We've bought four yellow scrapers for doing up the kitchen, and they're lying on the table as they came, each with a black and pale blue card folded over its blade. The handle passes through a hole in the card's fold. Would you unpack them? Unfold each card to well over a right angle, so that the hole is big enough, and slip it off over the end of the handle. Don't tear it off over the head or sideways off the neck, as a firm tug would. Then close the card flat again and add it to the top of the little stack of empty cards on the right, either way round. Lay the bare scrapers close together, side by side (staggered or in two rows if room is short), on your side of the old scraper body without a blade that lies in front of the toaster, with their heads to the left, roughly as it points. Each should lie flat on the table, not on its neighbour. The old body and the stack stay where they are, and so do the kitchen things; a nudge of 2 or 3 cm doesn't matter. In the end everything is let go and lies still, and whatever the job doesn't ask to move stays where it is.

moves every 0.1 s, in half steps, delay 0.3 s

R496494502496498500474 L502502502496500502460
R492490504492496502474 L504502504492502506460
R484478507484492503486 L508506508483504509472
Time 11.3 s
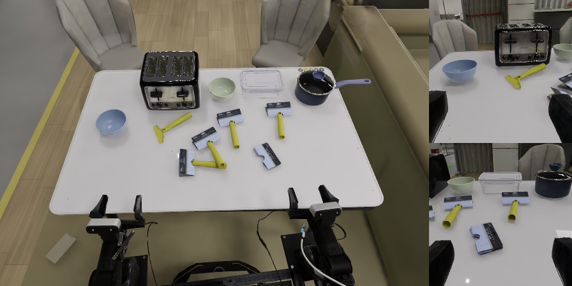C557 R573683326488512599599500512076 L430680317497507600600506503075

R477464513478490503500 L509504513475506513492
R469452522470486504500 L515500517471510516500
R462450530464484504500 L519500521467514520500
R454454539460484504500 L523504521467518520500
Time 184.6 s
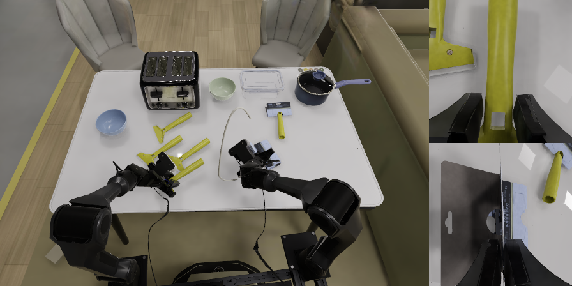C557 R542705366527571565572440535001 L463716347544584532561498421023

R520490501502506494500
R520490501502506494500
R520490501502506494500
R520490501502506494500
R520490501502506494500
R518490501502506494500
R514490501502504496500
R510494501
R506494500
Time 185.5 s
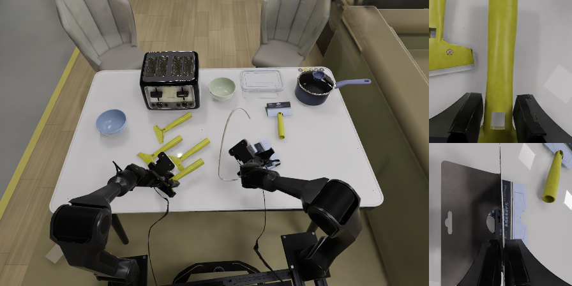C557 R543705366528570565572439534001 L463716347544584532561498421023

R506494500
R504494500
R504494500
R504494500
R504494500
R504494500
R504494500
R504494500
R504494500
R504494500
R504496500
hold
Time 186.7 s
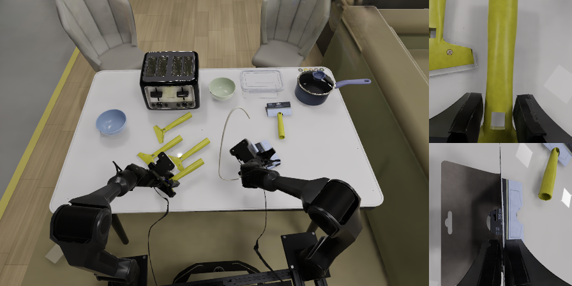C557 R544704366529570565572439533001 L463716347544584532561498421023

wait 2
R514504507498500498500 L502508500
R525508515 L502518500
R544516529494502498500 L502526498502504500490
R554522539492500498500 L502534496
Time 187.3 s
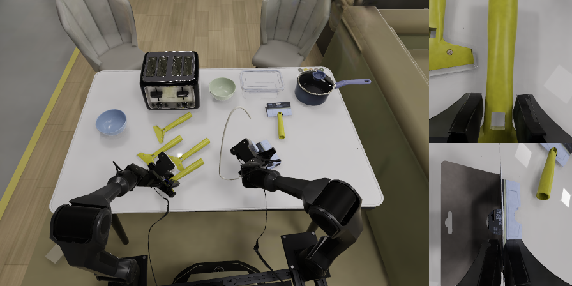C557 R545704366530570565572439532001 L463716347544584532561498421023

R558526543490500497500 L504534496
R554530543490500497500 L504534496
R534536532494500500500 L506528496
R519540521 L508524494498506500490
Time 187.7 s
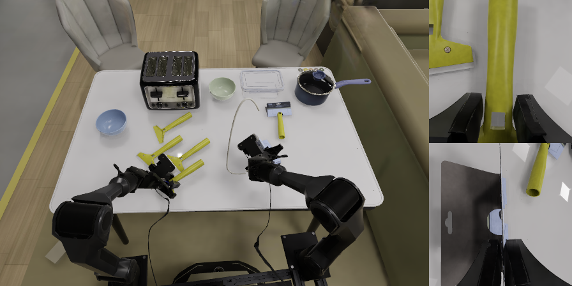C557 R554705371533571562573439531001 L463720347544584533561499421023

R503538510498498504500 L508516494498506500490
R498536502 L508510492498508500490
R496528498 L508508492498506500514
R496520498 L509506490498506498512
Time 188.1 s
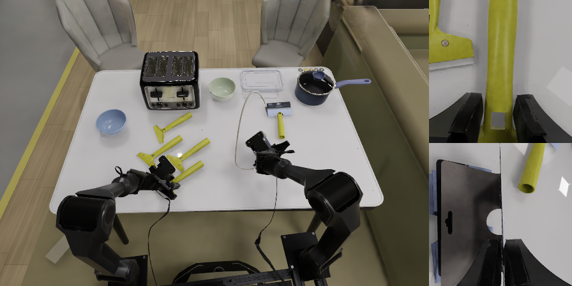C557 R560710375535572560571438533001 L462723348543584534562500422023

R494514498 L509506490498506498510
R494514496 L509506490498506500500
R496514496 L509506490496506500500
R496514496 L509506490496506500500
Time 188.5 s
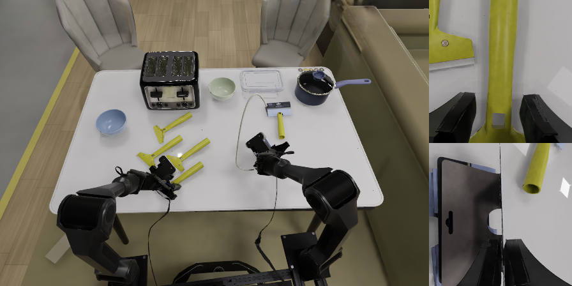C557 R560712376534572560572438533001 L463723348543584534562500421034

R496514496498500502516 L509506490496506500500
R496514496498500502516 L509506490498506498500
R494514496498500504511 L509506490498506498500
R494512496 L509506490498508500500
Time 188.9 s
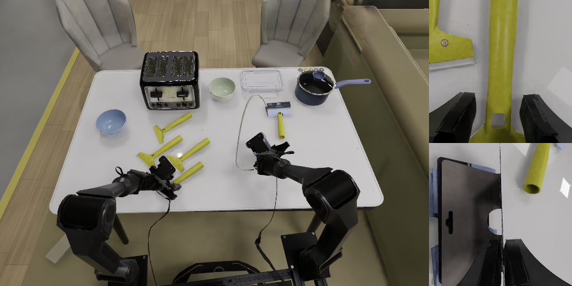C557 R560712376534572560572438533005 L462723348543584534562500422034

R494512496 L507506490496508500500
R496512496 L507506490496506500500
R496512496 L507506490496506500500
R484494497495500510500 L508506492498506498500
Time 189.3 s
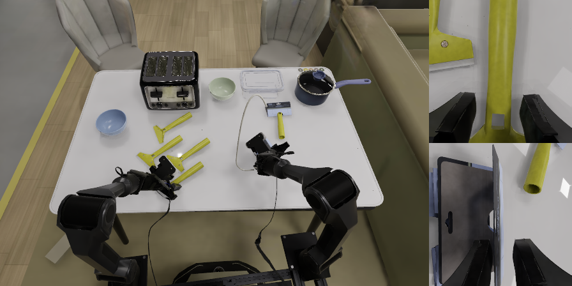C557 R560712376534572560572438533016 L463723348543584534562500421034

R472478498495500516500 L508506492498506498500
R456458497493498524500 L508486494498506498500
R444444497490498531500 L510470495498506498500
R450444503486498535500 L508450496
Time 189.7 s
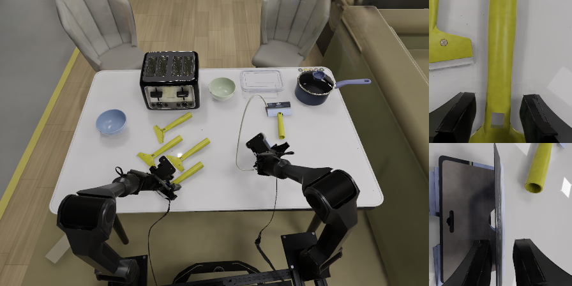C557 R560712375533574559573440534016 L463723348543584534562500422034

R461448510484500537500 L506436500500504498500
R475462515484500537484 L504438498
R479472519484500535484 L500446496498504502500
R483496521484500531500 L500462496
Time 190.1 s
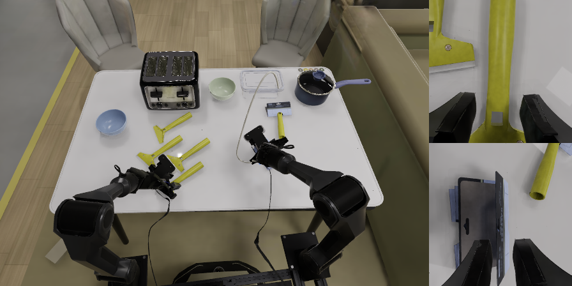C557 R554703375523582553581454537016 L463717348543583534562500421034

R485514523486500527500 L500474498
R483532521487500525500 L500486500
R479538521489500525500 L500492502
R471532518491502525500 L500494504
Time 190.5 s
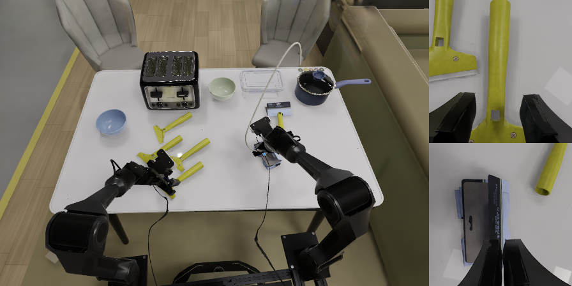C557 R556702376514591540587470539000 L463710347544584532561499421034

R465526516493502526500 L500494506
R459520512495502524500 L500494506
R459518512495502524500 L500496506
R459518510493502522500 L500496506
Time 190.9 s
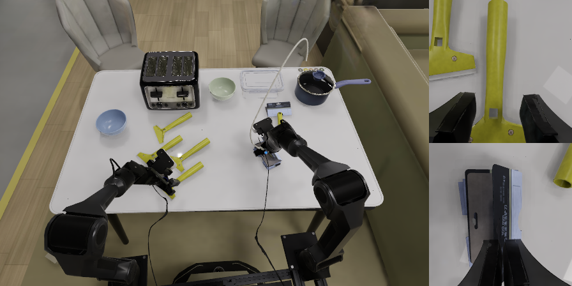C557 R555708376507595530589480540000 L463710347544584532561498421034

R461518512493504522500 L500496506
R461520512493504522500 L500496506
R463520512493504522500 L500496506
R465520512493504524500 L500496504
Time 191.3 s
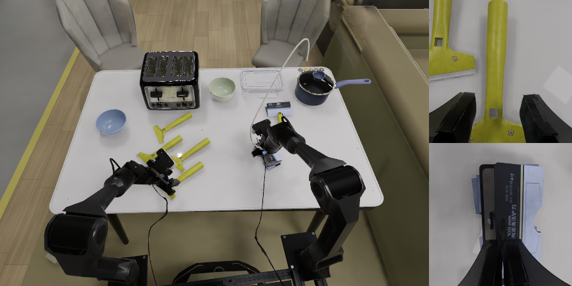C557 R553712374503598521591489541000 L463710347544584532561499421034

R467520512493504524500
R469522512493504522500
R469522512493504522500
R471518516499504520500
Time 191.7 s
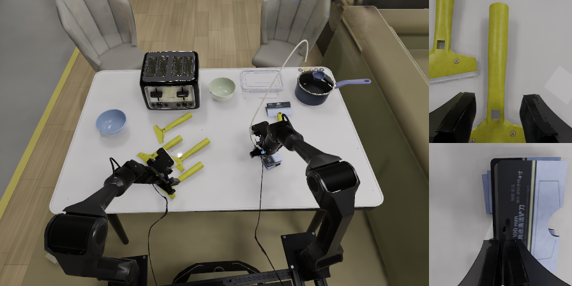C557 R552716374498599514591496541000 L463709347544584532560499420034

R473514520503504516500
R473506520507506514500
R473500522509506515500
R475482521509506515500
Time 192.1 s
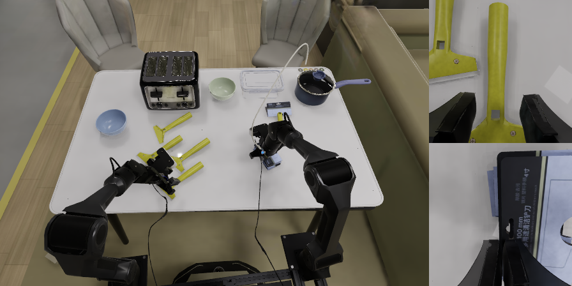C557 R551720373494600507591502541000 L463709347544584532560499420034

R475466519509506515500
R479444519513506515540
R483428517517504517540
R483438517517504517535
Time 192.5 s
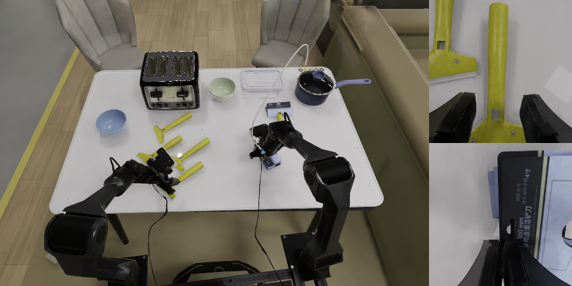C557 R551720373494600507591503541000 L463709348544584532560499420034

R489446521523506519516
R491452521527506520500
R491460521525506519500
R489464523525506519500
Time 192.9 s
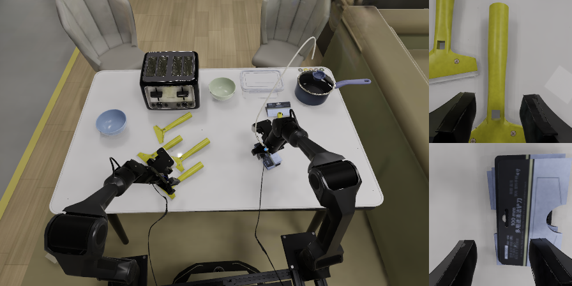C557 R552711373491599512591503541046 L463709348544584532560499420034

R489468523523506519500
R487470523523506517500
R485472523521506517500
R485474525521506515500
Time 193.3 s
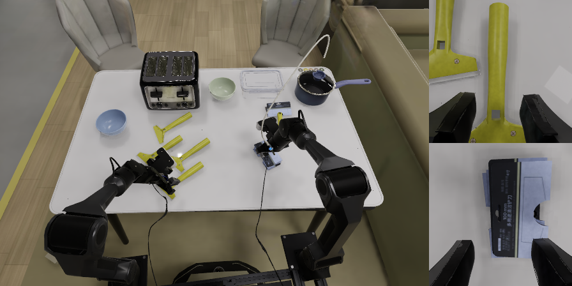C557 R554708373488598518591503541046 L463709348544584532560499420034

R483478525517506515500
R481482525515506515500
R481488523511504513500
R485494519510504509500
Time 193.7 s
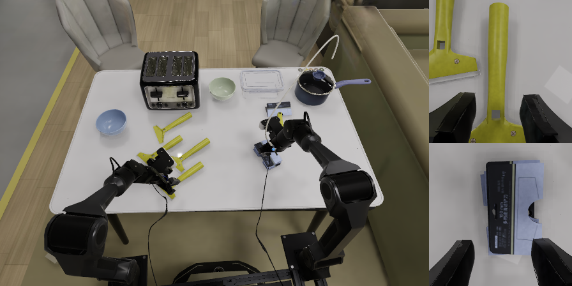C557 R556706373487597522591503541046 L463709348544584532560499420034

R487496517508504508500
R485496517508504508500
R483496519508504508500
R483494521509504511500
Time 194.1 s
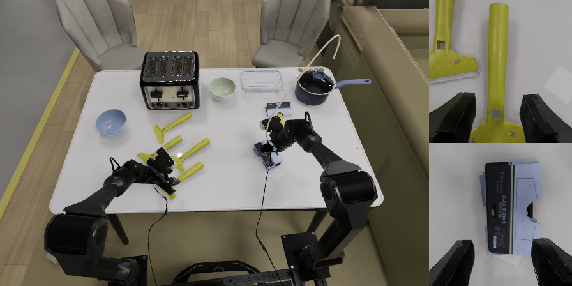C557 R556706373487597522591503541046 L463709348544584532560499420034

R483494521509506511500
R481494521509506511500
R481494523509506511500
R481494523509506511500
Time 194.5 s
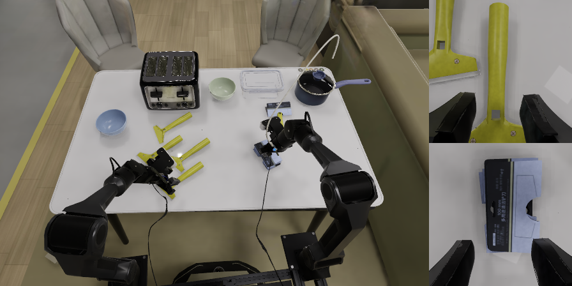C557 R556706373488597521591502542046 L463709348544584532560499420034

R481494521509506511500
R481494523509506511500
R481494523509506511500
R481494523509506511500
R481494523509506511500
R479494523509506513500
R481492521509506511500
R485492517508504508500
R487492515508504506500
R487492513508502506500
R487492513506504506500
R487494513506502506500
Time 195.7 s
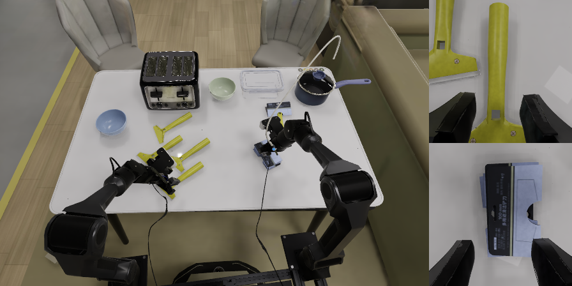C557 R555706374486597522591503541046 L463709348544584532560499420034

R489494513506504506500
R489494511506502506500
R489494511506504506500
R489494511506504506500
R489494511506504506500
R489494511506502506500
R489494511506502506500
R489494509506502506500
R491494510504502504500
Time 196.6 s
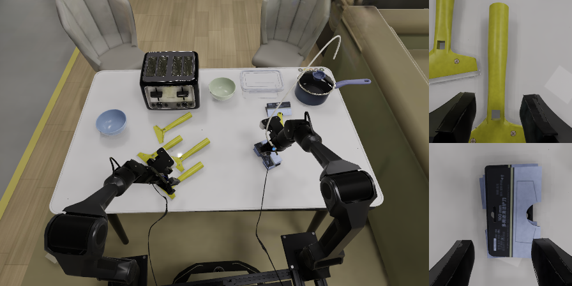C557 R555706374486596523591504541046 L463709348544584532560499420034

R494496508
R494496508
R494496508
R494496508
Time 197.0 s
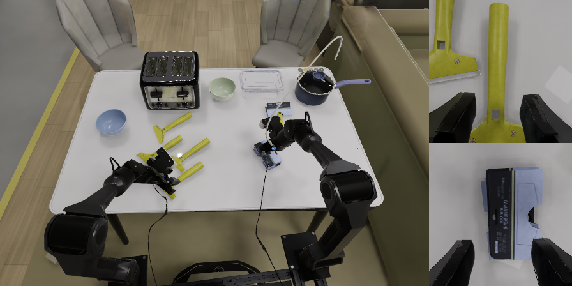C557 R555706375485596523591504540046 L463709348544584532560499420034

R494496508
R494496508
R494496508
R494496508
R496496506
R496498504
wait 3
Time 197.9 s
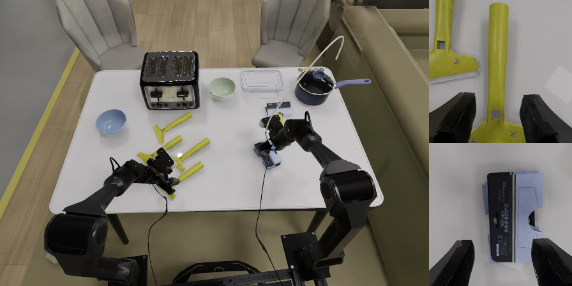C557 R554705375484596525592505540046 L463709348544584532560499420034

R505498510504506500510 L505502488498504502506
R511498521508512500510 L507502476496508502506
R524498535512520501506 L515502457492514506500
R538500544514526499500 L517502441490520507500
R551500555518532497500 L520504431489524509500
R558500563520538497500 L520506429489524509500
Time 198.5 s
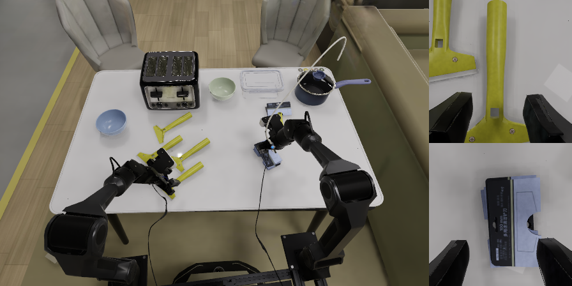C557 R554705378484595528593505535056 L463709346543585530558499419040

R560500568520538497500 L518504439491520510500
R560498566520538497500 L513504449492516508500
R543496547516524497500 L508506464494510506500
R540494542516522497500 L506508470494508504500
